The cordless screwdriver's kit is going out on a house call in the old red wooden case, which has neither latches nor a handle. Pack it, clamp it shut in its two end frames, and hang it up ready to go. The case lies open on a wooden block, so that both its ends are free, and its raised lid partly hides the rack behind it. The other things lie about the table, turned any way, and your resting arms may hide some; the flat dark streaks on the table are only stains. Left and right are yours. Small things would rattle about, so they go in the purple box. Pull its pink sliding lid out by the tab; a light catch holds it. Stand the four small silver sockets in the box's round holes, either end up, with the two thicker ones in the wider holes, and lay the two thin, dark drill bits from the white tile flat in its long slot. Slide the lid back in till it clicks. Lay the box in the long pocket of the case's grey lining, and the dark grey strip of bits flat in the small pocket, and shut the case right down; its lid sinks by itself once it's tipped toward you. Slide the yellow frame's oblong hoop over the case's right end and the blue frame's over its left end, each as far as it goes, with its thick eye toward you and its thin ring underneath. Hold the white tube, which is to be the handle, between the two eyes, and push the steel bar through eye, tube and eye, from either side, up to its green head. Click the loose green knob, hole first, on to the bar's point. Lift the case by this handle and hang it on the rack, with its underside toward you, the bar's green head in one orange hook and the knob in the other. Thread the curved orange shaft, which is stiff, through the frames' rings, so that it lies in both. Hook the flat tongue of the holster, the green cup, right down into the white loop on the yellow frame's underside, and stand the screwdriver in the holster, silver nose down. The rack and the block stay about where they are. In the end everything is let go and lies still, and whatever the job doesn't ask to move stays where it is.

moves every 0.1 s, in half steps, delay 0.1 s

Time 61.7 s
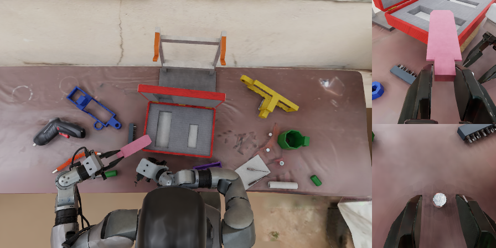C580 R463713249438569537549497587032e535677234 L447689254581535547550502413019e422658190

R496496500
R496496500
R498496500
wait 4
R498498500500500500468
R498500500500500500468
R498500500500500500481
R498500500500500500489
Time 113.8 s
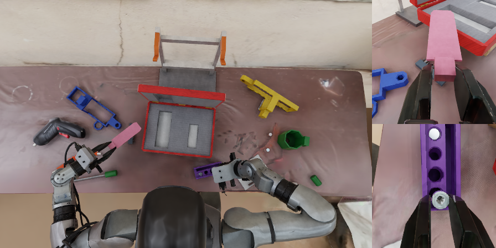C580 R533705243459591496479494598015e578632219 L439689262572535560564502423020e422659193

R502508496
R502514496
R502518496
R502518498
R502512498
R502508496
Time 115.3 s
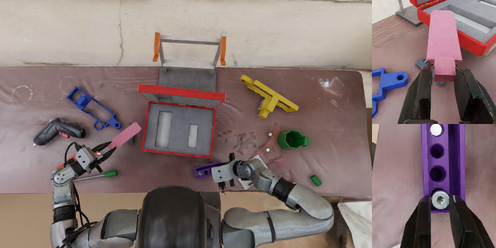C580 R533708243459591496479494598015e578634220 L439689262572535560564502423020e422659193

R502498498
R504492498
R504488496
R504484498
R500482500
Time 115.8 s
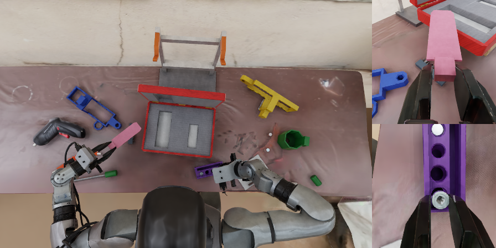C580 R535707242461592497479494598015e578633219 L439689262572535560564502423020e422659193

R498480502
R494484502
R496490502
R494494502
R496496502
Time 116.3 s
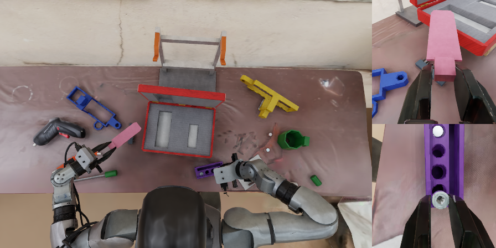C580 R535705242461592496479495598015e578631218 L439689262572535560564502423020e422659193

R496496502
R496496502
R498496502
R498496502
R496496502
R496496502
R498496502
R496496502
R496496502
R496496502
R496496502
R496496504
R496496502
R498498502
R498498502
R498498502
R498498502
R498498502
R496496502
R496496502
R496496502
R496496502
R496496502
R496496502
R496498500
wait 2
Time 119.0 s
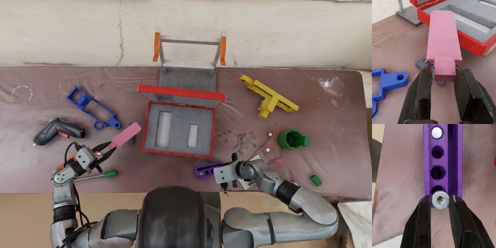C580 R535704243460592496479495598015e578631218 L439689262572535560564502423020e422659193

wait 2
R500506504
R500510506
R502512506
R504508504
R504506500
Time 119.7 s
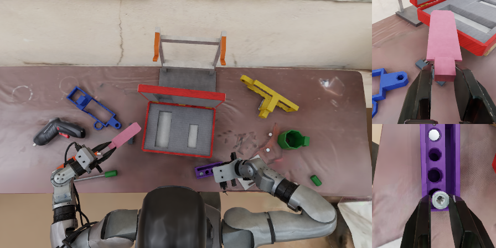C580 R534705243459591496479494598015e578632219 L439689262572535560564502423020e422659193

R504504498
R504504498
R504508498
R504512498
R504516498
R506518500
R506514500
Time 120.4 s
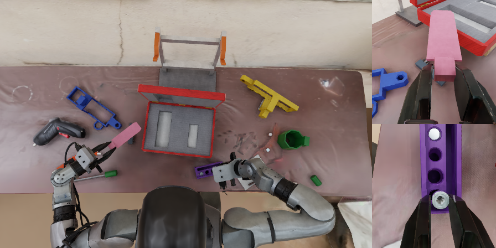C580 R534707243459591496479495598015e578633219 L439689262572535560564502423020e422659193

R506508500
R506508500
R504508500
R504508500
R504508498
R506508500
R506508500
R506504500
R506498498
R508492498
R508488498
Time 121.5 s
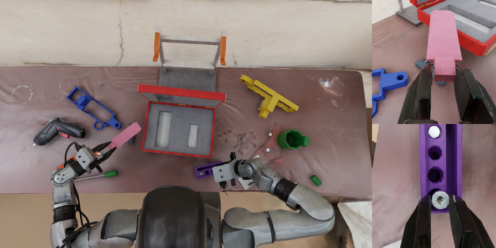C580 R534707243459591496479495598015e578633219 L439689262572535560564502423020e422659193

R504486498
R500484500
R500490500
R500494500
hold
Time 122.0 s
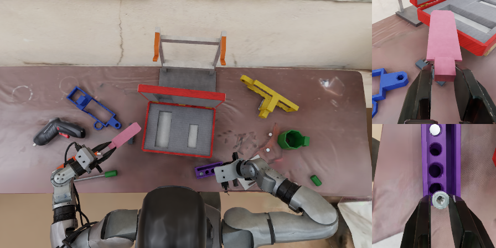C580 R535705243460592497479494598015e578631218 L439689262572535560564502423020e422659193

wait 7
R498506498
R496512496
R496512496
R502510496
R504506496
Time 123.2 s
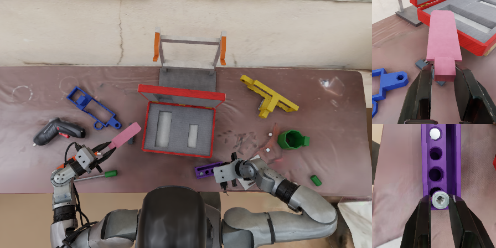C580 R534705243459591496479494598015e578631219 L439689262572535560564502423020e422659193

R502506496
R502506496
R502510498
R502514498
R504518498
R506520498
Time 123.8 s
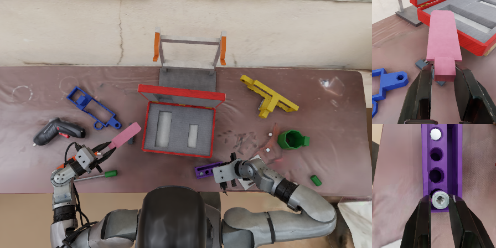C580 R534706243459591496479494598015e578632219 L439689262572535560564502423020e422659193

R504514498
R504510498
R506506498
R504506498
R504504498
R504504498
R504504498
R504504498
R504504498
R502504498
R504504498
R504504498
R502504498
R504504498
R504504498
R504504498
R504504498
R502504498
R502504498
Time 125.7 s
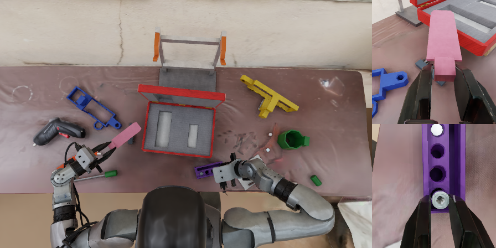C580 R534708243459591496479494598015e578633219 L439689262572535560564502423020e422659193

R504498498
R506492498
R506488498
R502484498
R498482500
R496480502
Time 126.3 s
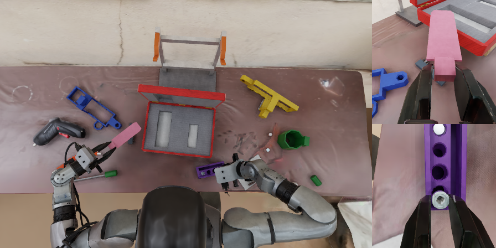C580 R536706242461592497479495598015e578631218 L439689262572535560564502423020e422659193

R494486502
R494492500
R494494500
R494496502
R494496502
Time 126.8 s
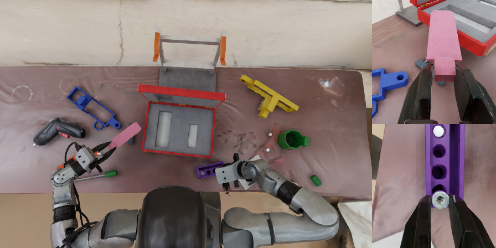C580 R536705242461592496479495598015e578630218 L439689262572535560564502423020e422659193

R494496502
R496496502
R496496502
R496496502
R496496502
R496496502
R496496502
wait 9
R500508500
R498512502
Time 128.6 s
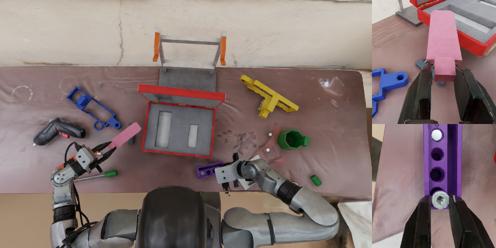C580 R536704243460591496479494598015e578630218 L439689262572535560564502423020e422659193

R498514502
R502510500
R504508498
R504506498
R502506498
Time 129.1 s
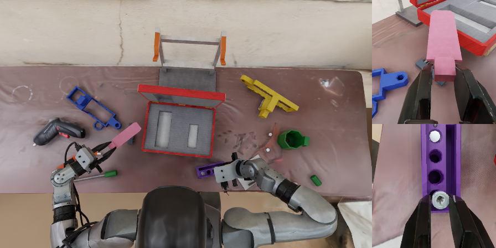C580 R535705243459591496479495598015e578631219 L439689262572535560564502423020e422659193

R502510498
R502514498
R502516498
R502518498
R504514498
R504510498
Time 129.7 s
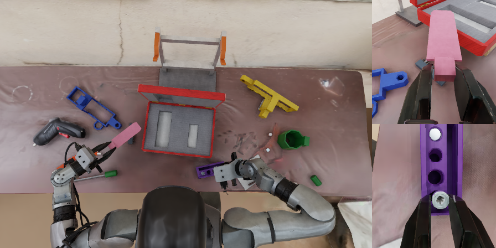C580 R535707243459591496479495598015e578633219 L439689262572535560564502423020e422659193

R502510496
R502510496
R504510496
R504510496
R504510496
R502510496
R502504496
R502498496
R502494498
R502488498
R498490498
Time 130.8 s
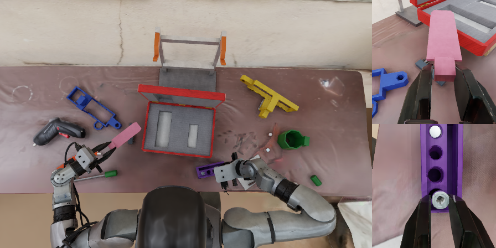C580 R535707243460592497479494598015e578632219 L439689262572535560564502423020e422659193

R498494498
hold
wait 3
R500502498
R502504496
R502504496
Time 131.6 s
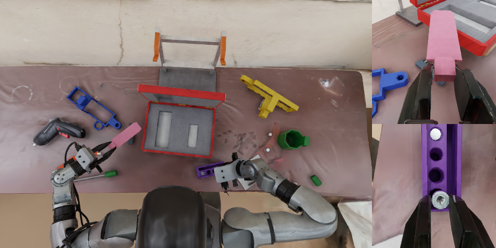C580 R535705243460591496479494598015e578631219 L439689262572535560564502423020e422659193

R502504498
R502504498
R502504498
R502508498
R502512498
R504516498
R506518500
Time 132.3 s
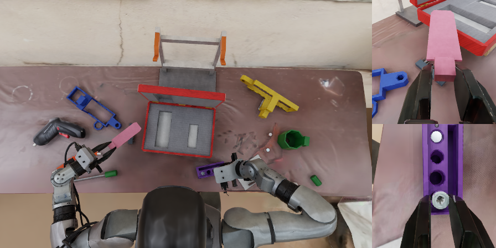C580 R535706243459591496479495598015e578632219 L439689262572535560564502423020e422659193

R504512500
R502508498
R504508498
R504508498
R502508498
R504508498
R504508498
R502508498
R504502498
R504496498
R502492498
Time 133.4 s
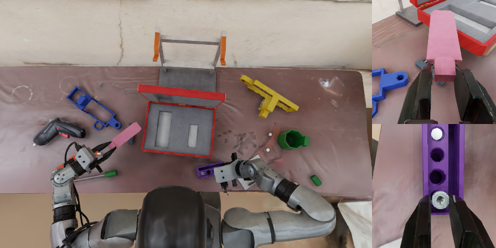C580 R535707243459591496479494598015e578632219 L439689262572535560564502423020e422659193

R500488496
R498492498
R500496500
hold
hold
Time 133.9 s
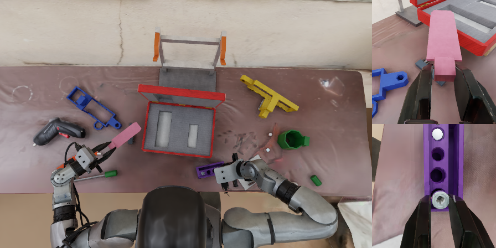C580 R535705243460591496479494598015e578631218 L439689262572535560564502423020e422659193

R502502502
R504504504
R504504504
hold
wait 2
R500506498
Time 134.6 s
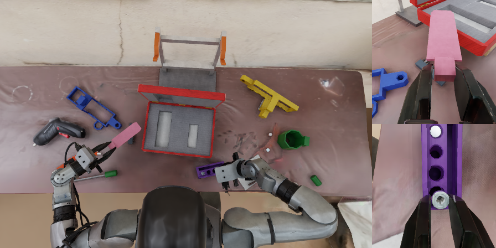C580 R536706243460591497479494598015e578631218 L439689262572535560564502423020e422659193

R500510498
R502514498
R504514500
R504510500
R502506498
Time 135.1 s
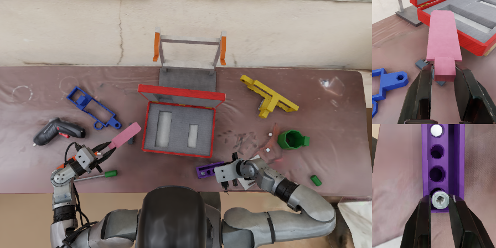C580 R536707243459591496479495598015e578633219 L439689262572535560564502423020e422659193

R502504498
hold
hold
R502502498500502498514
R502502498500502498507
hold
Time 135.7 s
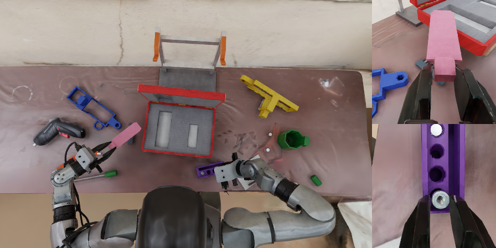C580 R536708243459591497479494598019e578633219 L439689262572535560564502423020e422659193

R502502496
R502502496
R502502496
R502502496
R502502496
R502502496
R502480496
R502458496
R496444498
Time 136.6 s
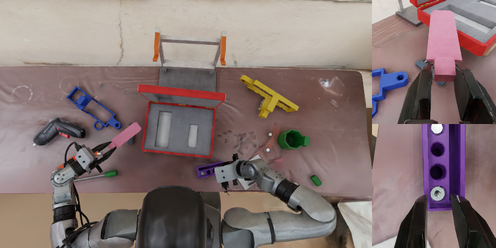C580 R537706243461592497479495598021e578631218 L439689262572535560564502423020e422659193

R492442500
R490462501
R490480501
R492494502
R494496504
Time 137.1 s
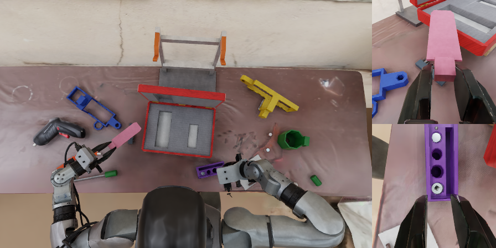C580 R537699242461592496480495598021e577625215 L439689262572535560564502423020e422659193

R496496504
R496496504
R496496504
R496496504
R496496504
R496496504
R496496504
R498496504
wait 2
Re504512494
Re511536477
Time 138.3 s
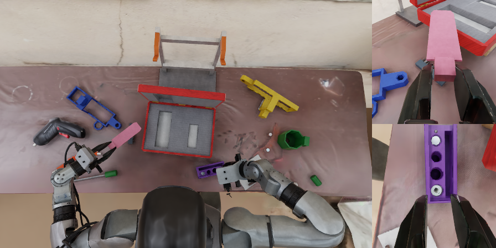C580 R536698242460592496479495598021e577626215 L439689262572535560564502423020e422659193

R500498506e516562465
R498482542518496499500e516578457
R505474562528496494500e510576461
R510482539518496491500e500570472
R511496515508498492500e494572472
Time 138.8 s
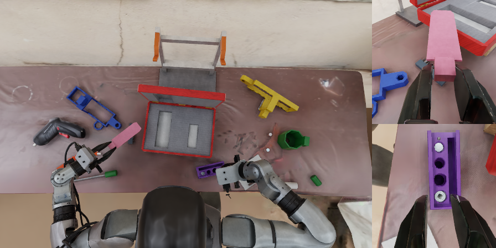C580 R535698241457590494480497598021e579639208 L439689262572535560564502423020e422659193

R510500507504500494500e489574475
R510500505504500494500e483574477
R510500505504500494500e475572479
R512500503502498494500e469570484
R510500501502500494500e475552489
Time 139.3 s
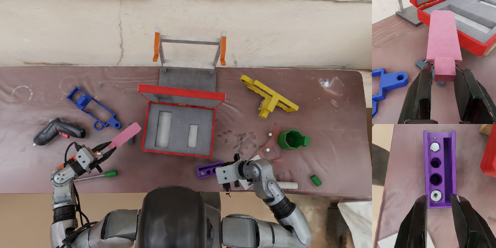C580 R534698242457590495480496598021e576655203 L439689262572535560564502423020e422659193

R508500502502500494500
R508500502502500494500
R504500502
hold
hold
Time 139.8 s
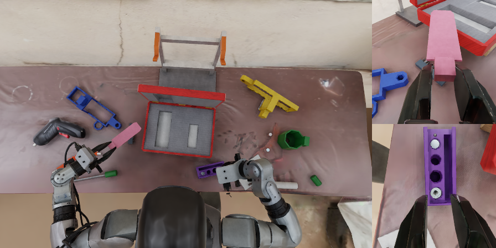C580 R535698243459591495480496598021e573661201 L439689262572535560564502423020e422659193

R514512507502512498500
R529524514502524500500
R541530520502536504500
R547526523504540506500e506478472
R549516521506542506500e508470471
R547508517507542510500
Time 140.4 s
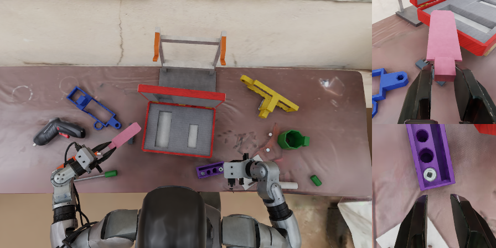C580 R543703245459591505501495600021e572660197 L439689262572535560564502423020e422659193

R545502517509544512500
R551500519511544509500
R559496517509542510500e497490474
R563496516509542510500e497488478
R565494518509542510507
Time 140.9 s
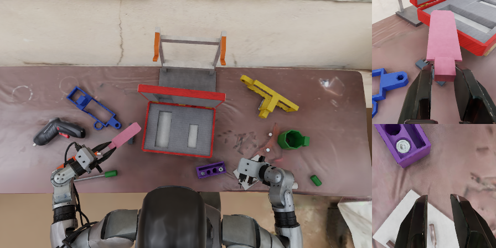C580 R555704248457587523533491594021e572658190 L439689262572535560564502423020e422659193

R567492520509544512507
R571492520509544512508
R575494518507544512500
R575496518507544512506
R571496518505540512500
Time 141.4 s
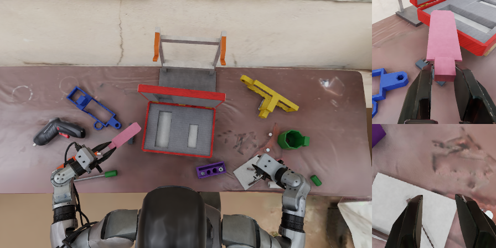C580 R569704251461583540561491579031e571659189 L439689262572535560564502423020e422659193

R549496513504528508500
R542498508502524508500
R538498506502522508500
R537500508502524508500
R530500506500520506500
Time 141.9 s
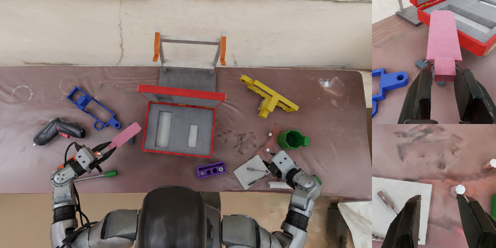C580 R579704254465579550576493564034e571660191 L439689262572535560564502423020e422659193

R522498503500514504500
R520498503500512504500
R520496503502512502500
R520498505502512504500
R520496505502512502500
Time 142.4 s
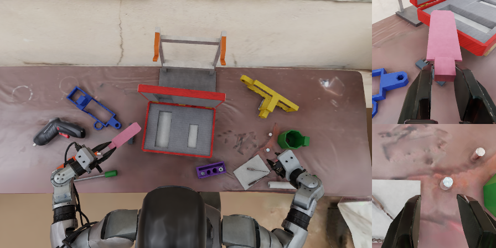C580 R583705255467578553582496557034e571661193 L439689262572535560564502423020e422659193

R520498503500512504500
R514496501500508502500
R510496501
R504494502
R504494502
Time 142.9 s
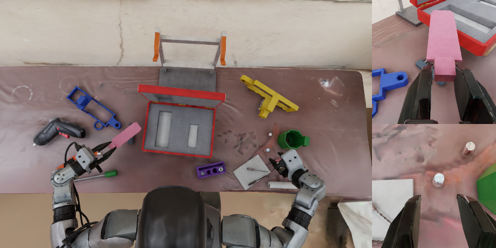C580 R586705255469578555585498552034e571661194 L439689262572535560564502423020e422659193

R504494502
R504494502
R504494500
R502494500
R502494502
R502494502
R504496500
R504496500
R504496500
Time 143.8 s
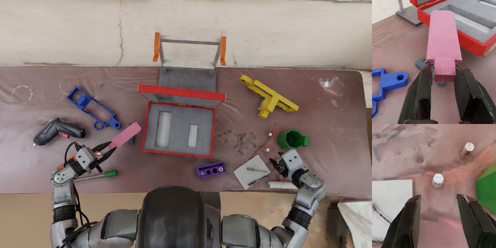C580 R586705255469578555585498552034e571661194 L439689262572535560564502423020e422659193

R502496500
R502496500
R502496502
R502496500
R502496500
R502496500
R502496500
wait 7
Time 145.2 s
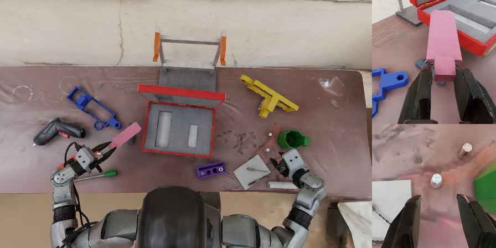C580 R586704256469577555585497552034e571661194 L439689262572535560564502423020e422659193

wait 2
R493514510
R487524519
R489528515
R490530509
R492528508
R491526511
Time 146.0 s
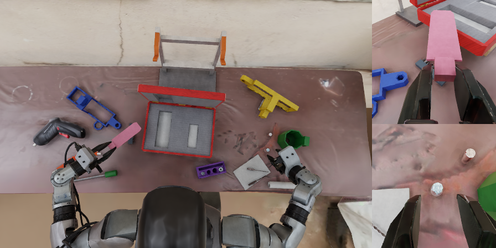C580 R584707259469577556586497552034e571663196 L439689262572535560564502423020e422659193

R492520506
R494518504
R494518506
R492520508
R492520508
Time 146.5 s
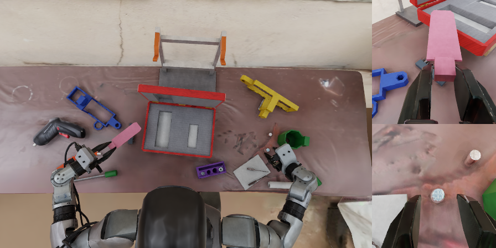C580 R583710261469577556586497551034e570664198 L439689262572535560564502423020e422659193

R492518504
R496512502
R496508500
R496506500
R496506500
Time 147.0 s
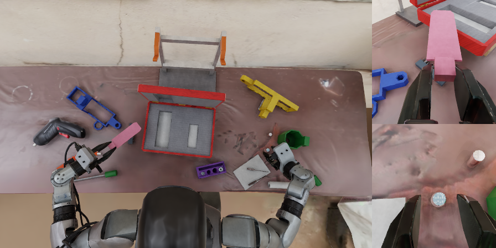C580 R583712262469577556586498551034e570665199 L439689262572535560564502423020e422659193

R496506500
R496506500
R496506500
R496506500
R496506500
R496506500
R498504500
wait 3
R498500500500500500465
R498500500500500500465
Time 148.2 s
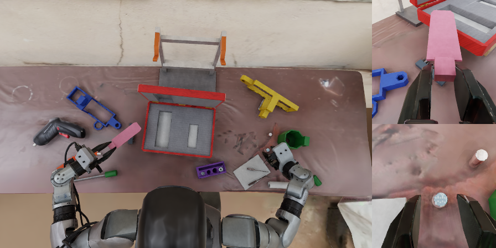C580 R582713262469577555586498552028e570665199 L439689262572535560564502423020e422659193

R500500500500500500479
R500500500500500500486
R500500500500500500486
R500500500500500500486
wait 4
R496478500500498502490
R492458500502496504490
R467450488502484502490
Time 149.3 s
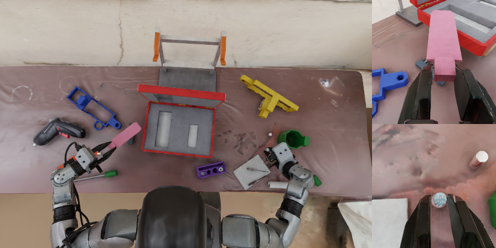C580 R582712262468578555585497553015e570665198 L439689262572535560564502423020e422659193

R445452477504474502490
R451466481504476500490
R445472483504474500490
R437476480504472498490
R433478476504470498490
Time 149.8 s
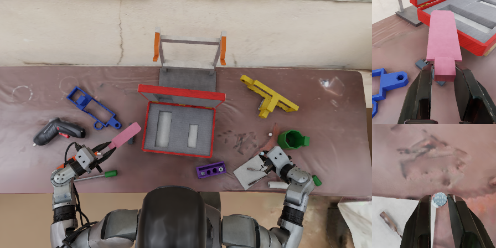C580 R572705257460577549575496566015e570662193 L439689262572535560564502423020e422659193

R429482476502472498490
R425486476502472498490
R418490473500470496490
R445494479500480498490
R447494479498482498490
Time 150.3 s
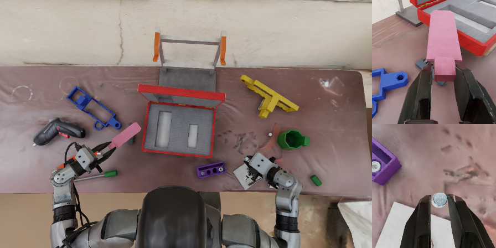C580 R556701252451577541558494581015e569660188 L439689262572535560564502423020e422659193

R438494473496478498490
R424492466496472496490
R447496475498480498490
R444498473496480500490
R442502473496480502490
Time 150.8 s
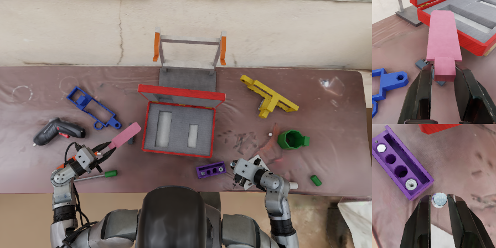C580 R544699248447578532544494590015e569659186 L439689262572535560564502423020e422659193

R436502472496478502490
R453502479496484502490
R461506482496488502490
R467510484496490502490
R469510486498490502490
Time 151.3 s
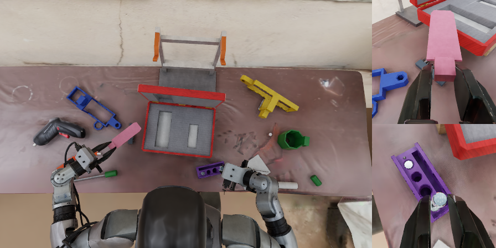C580 R533699244442578523532496595015e570659188 L439689262572535560564502423020e422659193

R473508487498490502490
R481506489498494502490
R490510493
R496514494
R496518494
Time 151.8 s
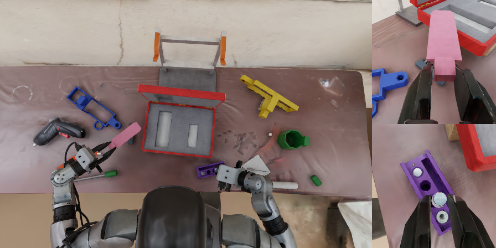C580 R530701242441578520528496596015e570660188 L439689262572535560564502423020e422659193

R496518496
R496518496
R496512496
R496506496
R496502496
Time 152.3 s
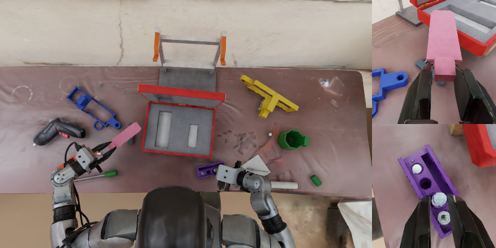C580 R530704242441578520528497596015e569660188 L439689262572535560564502423020e422659193

R496500496
R496500496
R496500496
R496500496
R496500496
R496502496
R498502496
R498500498
hold
R500504498
R502510496
R502510496
